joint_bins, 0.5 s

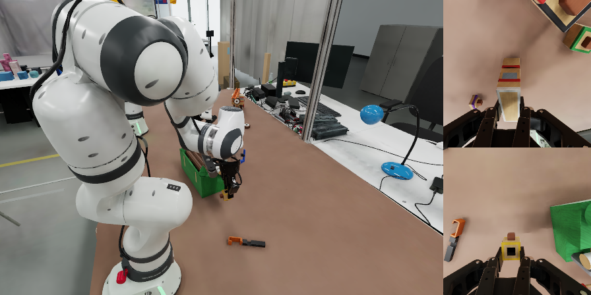R joints 63 -16 -36 -163 -18 148 -135, 310 -347 103, 0 0 -100, 3 100 0, 32. L joints -28 18 -13 -126 8 113 0, 314 281 75, -36 36 -86, -72 -70 1, 32. Camera 53 -936 716, 30 79 -53, 93 -36 0

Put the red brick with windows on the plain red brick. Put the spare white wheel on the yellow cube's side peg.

128 128 128 128 128 128 128 1 129 120 128 122 127 132 129 0
